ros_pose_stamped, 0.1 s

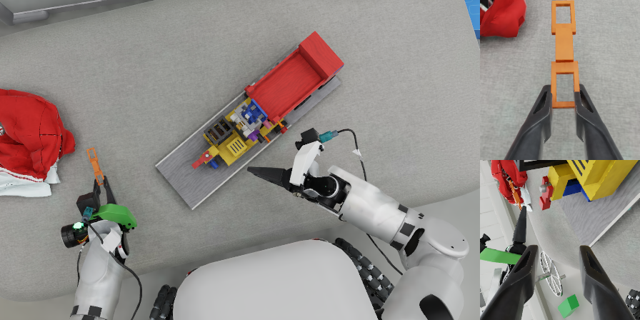R 258 -46 99, 42 77 -48, -27 -40 -88, 26. L 304 249 48, 89 5 -46, 7 -100 4, 14. Camera 204 9 1023, 9 -3 -100, -22 -97 1
right_pose: {position: {x: 0.2583, y: -0.0459, z: 0.0988}, orientation: {x: -0.829, y: 0.231, z: -0.118, w: 0.495}}
right_gripper: {position: 0.0261}
left_pose: {position: {x: 0.3041, y: 0.2495, z: 0.0478}, orientation: {x: -0.852, y: -0.041, z: -0.522, w: 0.003}}
left_gripper: {position: 0.0142}

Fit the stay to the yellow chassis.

right_pose: {position: {x: 0.2481, y: -0.0459, z: 0.1127}, orientation: {x: -0.833, y: 0.218, z: -0.064, w: 0.505}}
right_gripper: {position: 0.0266}
left_pose: {position: {x: 0.3042, y: 0.2494, z: 0.0479}, orientation: {x: -0.852, y: -0.040, z: -0.522, w: 0.003}}
left_gripper: {position: 0.0000}
